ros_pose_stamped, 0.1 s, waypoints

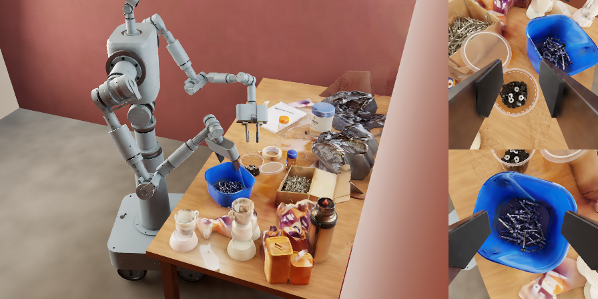R 399 -241 191, 26 31 -91, 76 -64 0, 87. L 511 -51 198, 3 -71 -70, -98 -16 13, 43. Base. Camera 411 -1743 1294, -2 82 -56, 100 2 0
right_pose: {position: {x: 0.3989, y: -0.2410, z: 0.1908}, orientation: {x: -0.887, y: -0.412, z: -0.188, w: 0.088}}
right_gripper: {position: 0.0875}
left_pose: {position: {x: 0.5109, y: -0.0514, z: 0.1981}, orientation: {x: 0.718, y: -0.578, z: 0.255, w: 0.293}}
left_gripper: {position: 0.0430}
base: {forward: 0.0000, left: 0.0000, turn_left: 0.000}

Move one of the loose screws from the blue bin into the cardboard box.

right_pose: {position: {x: 0.3939, y: -0.2469, z: 0.1847}, orientation: {x: -0.895, y: -0.408, z: -0.162, w: 0.077}}
right_gripper: {position: 0.0481}
left_pose: {position: {x: 0.5110, y: -0.0513, z: 0.1982}, orientation: {x: 0.718, y: -0.578, z: 0.256, w: 0.292}}
left_gripper: {position: 0.0422}
